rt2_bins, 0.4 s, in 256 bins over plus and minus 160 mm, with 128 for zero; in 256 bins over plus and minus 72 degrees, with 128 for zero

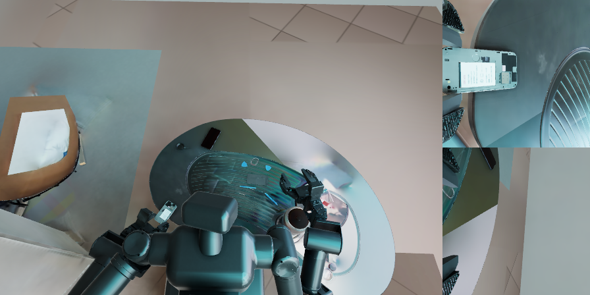R 370 -337 212, 93 25 -28, 25 -97 -1, 82. L 184 267 10, 55 -34 -76, -53 -85 -1, 59. Camera -109 -35 1261, 49 1 -87, 3 -100 0

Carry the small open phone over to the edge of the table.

0 128 128 128 128 128 128 0 127 128 128 128 128 128 33
